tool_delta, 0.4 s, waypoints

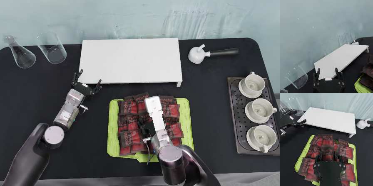R 17 775 271, -21 65 73, 96 0 27, 53. L -207 751 428, 34 12 93, 86 36 -36, 69. Camera 862, -2 90 44, 100 2 0

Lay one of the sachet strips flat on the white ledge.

R544532517496499502457
